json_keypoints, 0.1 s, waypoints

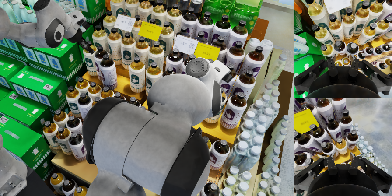R 613 -353 268, 55 -16 -82, -42 -90 -10, 52. L 618 285 276, 46 -11 -88, -39 -92 -9, 52. Camera -91 -405 996, 58 30 -76, 46 -89 1
{"right": {"points": [546.6, -334.4, 366.7, 627.5, -320.8, 272.0, 597.6, -386.0, 264.5]}, "left": {"points": [562.7, 298.2, 381.5, 603.9, 252.2, 272.5, 631.6, 318.4, 278.9]}}

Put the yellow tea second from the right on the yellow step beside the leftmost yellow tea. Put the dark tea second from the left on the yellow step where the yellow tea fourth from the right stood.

{"right": {"points": [559.4, -342.4, 354.8, 644.6, -322.0, 265.3, 626.3, -391.5, 261.0]}, "left": {"points": [577.3, 292.6, 370.8, 632.3, 249.6, 266.8, 647.5, 319.9, 270.7]}}
